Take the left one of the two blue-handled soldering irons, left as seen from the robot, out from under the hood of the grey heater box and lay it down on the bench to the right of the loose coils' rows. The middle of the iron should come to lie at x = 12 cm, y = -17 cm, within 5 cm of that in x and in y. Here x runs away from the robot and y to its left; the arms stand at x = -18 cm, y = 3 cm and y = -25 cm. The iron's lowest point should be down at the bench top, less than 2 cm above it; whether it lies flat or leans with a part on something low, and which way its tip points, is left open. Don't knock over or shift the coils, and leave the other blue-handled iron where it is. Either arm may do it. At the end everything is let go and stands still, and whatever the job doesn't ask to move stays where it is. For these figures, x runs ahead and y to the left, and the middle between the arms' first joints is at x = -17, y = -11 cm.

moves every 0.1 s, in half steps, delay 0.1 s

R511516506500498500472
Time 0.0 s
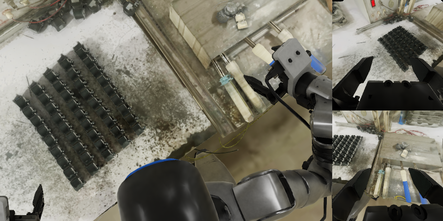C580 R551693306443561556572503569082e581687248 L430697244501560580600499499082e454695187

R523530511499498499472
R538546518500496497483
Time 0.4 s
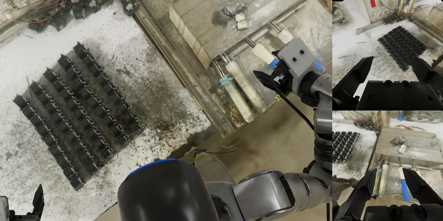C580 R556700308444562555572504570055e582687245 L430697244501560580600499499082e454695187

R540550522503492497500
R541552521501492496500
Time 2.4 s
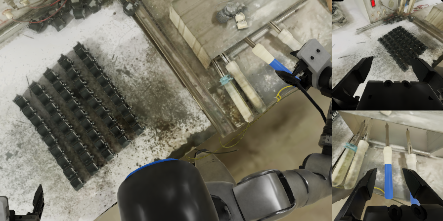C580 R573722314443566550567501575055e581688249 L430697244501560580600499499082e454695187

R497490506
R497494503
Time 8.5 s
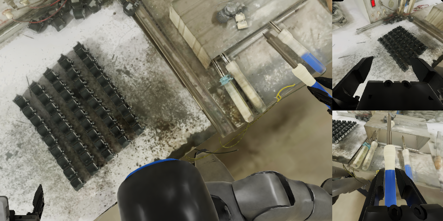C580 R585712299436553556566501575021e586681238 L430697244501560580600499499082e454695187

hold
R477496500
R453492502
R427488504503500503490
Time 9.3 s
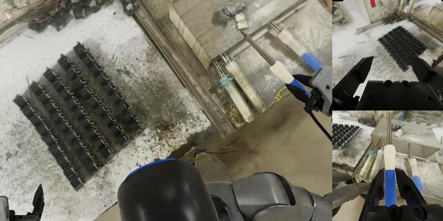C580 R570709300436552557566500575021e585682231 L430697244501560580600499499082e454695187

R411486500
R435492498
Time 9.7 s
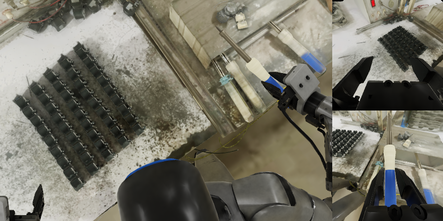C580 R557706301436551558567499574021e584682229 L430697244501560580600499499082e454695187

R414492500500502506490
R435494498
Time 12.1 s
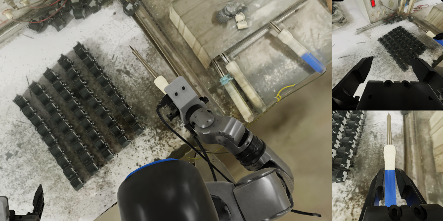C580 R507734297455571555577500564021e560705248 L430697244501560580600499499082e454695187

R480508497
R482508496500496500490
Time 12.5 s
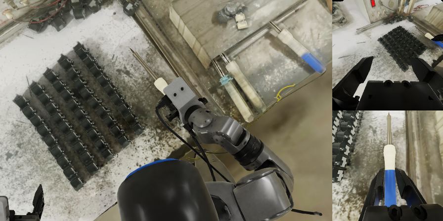C580 R506737297456572554577500564021e560705248 L430697244501560580600499499082e454695187

R482502496
R483500495
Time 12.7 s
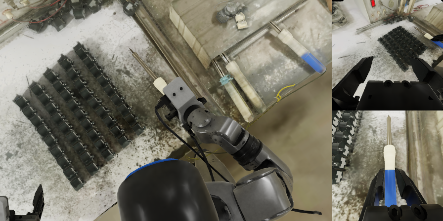C580 R506738298456571554577500563021e560705248 L430697244501560580600499499082e454695187

R484500493
R486500492
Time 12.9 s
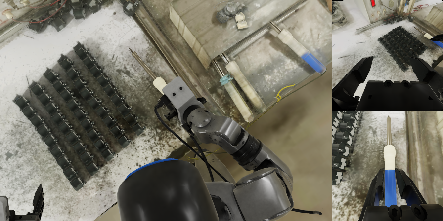C580 R506738298456571554577500563021e559705248 L430697244501560580600499499082e454695187

R486500492
R489500492
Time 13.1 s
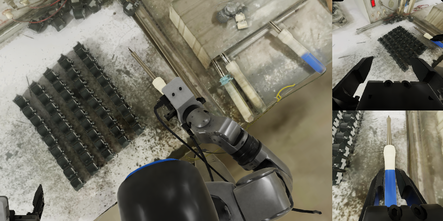C580 R505738298455571555577499564021e559705248 L430697244501560580600499499082e454695187

R491500494
R496500496
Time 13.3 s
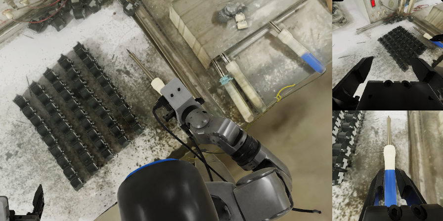C580 R504738297455571554576499564021e559705249 L430697244501560580600499499082e454695187

hold
hold
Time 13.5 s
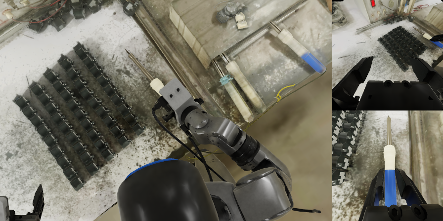C580 R504738297455571554576499565021e559705249 L430697244501560580600499499082e454695187

hold
R500500500499500499526
R500500500499500499526
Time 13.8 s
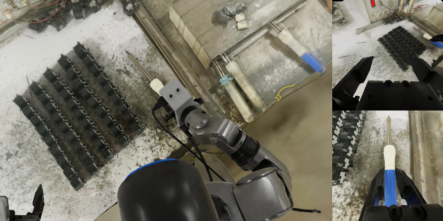C580 R504738297455571554576499565023e559705248 L430697244501560580600499499082e454695187

R500498500500502500521
R499494507
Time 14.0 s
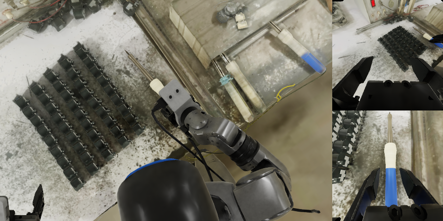C580 R504738296455572552576499566043e558705248 L430697244501560580600499499082e454695187

R497494506
R499496504
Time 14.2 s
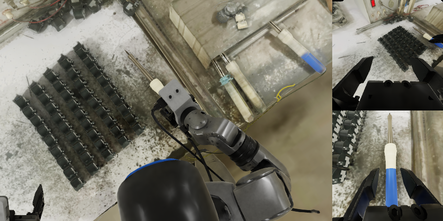C580 R504738296455572553576500565045e558705248 L430697244501560580600499499082e454695187

R500498503
R500474503504498504500
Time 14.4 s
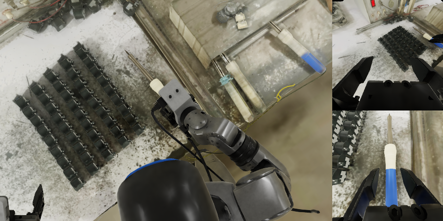C580 R504738296455572553576500565045e558705248 L430697244501560580600499499082e454695187

R500452503507498507500
R500424500511494511500
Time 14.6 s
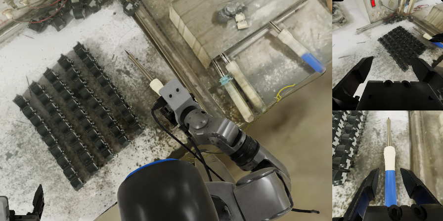C580 R504735297454570554576500565045e558705248 L430697244501560580600499499082e454695187

R501406499516492513500
R500432497513494510500
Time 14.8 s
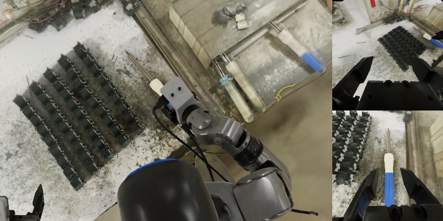C580 R503729297450566556575500566045e559705249 L430697244501560580600499499082e454695187

R501468496506496503500
R503498497
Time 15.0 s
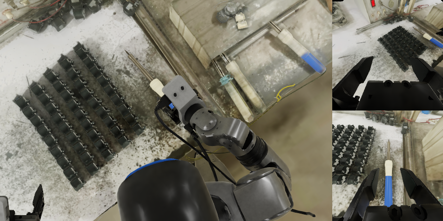C580 R503722297447562558574500567045e559705249 L430697244501560580600499499082e454695187

R503504497
hold
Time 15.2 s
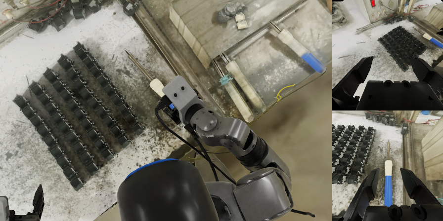C580 R503722297447562558574499567045e559705249 L430697244501560580600499499082e454695187

hold
hold
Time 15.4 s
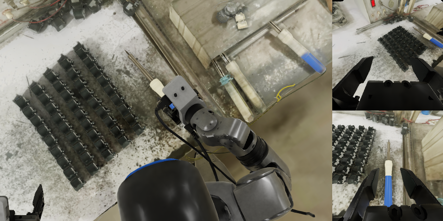C580 R503722297447562558574499567045e559705249 L430697244501560580600499499082e454695187

hold
hold
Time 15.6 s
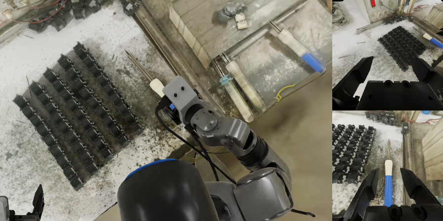C580 R503722297447562558574499568045e559705249 L430697244501560580600499499082e454695187

hold
hold
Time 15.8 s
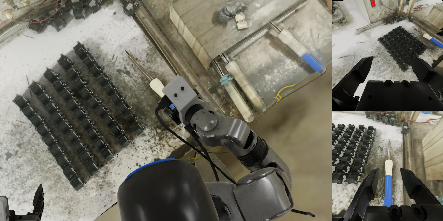C580 R503722297447562558574499568045e559705249 L430697244501560580600499499082e454695187

hold
hold
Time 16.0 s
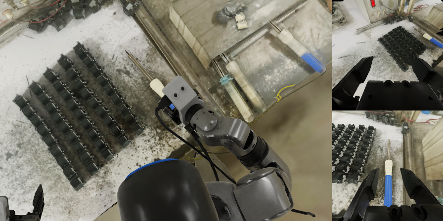C580 R503722297447562558574499568045e559705249 L430697244501560580600499499082e454695187

hold
hold
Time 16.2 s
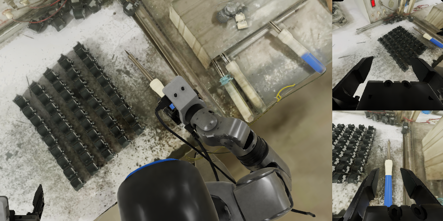C580 R503722297447563558574499568045e559705249 L430697244501560580600499499082e454695187

hold
hold
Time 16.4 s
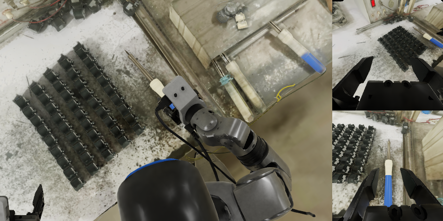C580 R503722297447563558574499568045e559705249 L430697244501560580600499499082e454695187

hold
hold
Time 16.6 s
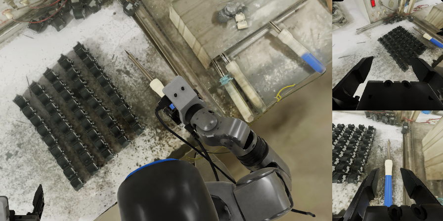C580 R503722297447563558574499568045e559705249 L430697244501560580600499499082e454695187

done
